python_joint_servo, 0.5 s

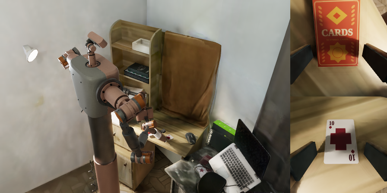R joints 107 -87 -130 -76 -17 55 48, 459 -158 19, 67 -1 -74, -2 -100 0, 74. L joints -111 -98 147 -67 -25 75 52, 415 35 23, -6 -26 -96, -97 26 -1, 78. Camera -549 -1267 1438, 49 67 -56, 81 -59 0
right.servo_j([1.861, -1.510, -2.261, -1.325, -0.292, 0.966, 0.843])
right.gripper.move(0.074)
left.servo_j([-1.932, -1.708, 2.564, -1.168, -0.436, 1.306, 0.906])
left.gripper.move(0.078)

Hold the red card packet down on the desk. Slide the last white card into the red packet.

right.servo_j([1.865, -1.511, -2.269, -1.309, -0.297, 0.955, 0.843])
right.gripper.move(0.072)
left.servo_j([-1.931, -1.712, 2.564, -1.150, -0.435, 1.293, 0.912])
